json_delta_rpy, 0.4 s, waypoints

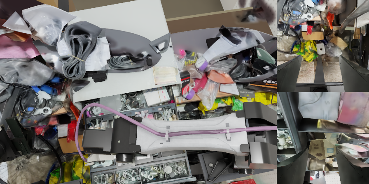R 91 -23 1242, 5 -1 -100, 100 -1 5, 50. L 174 310 1345, 74 -5 -67, -2 -100 5, 68. Camera 1 -9 1916, 37 -4 -93, -19 -98 -4

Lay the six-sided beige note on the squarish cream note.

{"right": {"position": {"x": -0.5, "y": 6.6, "z": 20.8}, "rotation": {"roll": 4.0, "pitch": -1.1, "yaw": -0.6}, "grip": 0.45}, "left": {"position": {"x": 0.0, "y": -0.2, "z": -0.2}, "grip": 0.79}}
